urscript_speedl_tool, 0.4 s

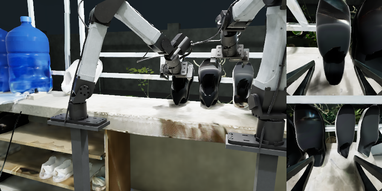R 371 43 947, 33 66 68, 91 -3 -41, 98. L 166 107 1034, 29 56 78, 94 -2 -34, 98. Camera 241, 0 18 98, 100 0 0

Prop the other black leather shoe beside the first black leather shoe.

speedl(in_tool([0.000, 0.000, 0.000, 0.00, 0.00, 0.00]), a=5) # right
rq_move(0) # right
speedl(in_tool([0.002, 0.001, -0.042, 0.00, 0.00, 0.01]), a=5) # left
rq_move(0) # left
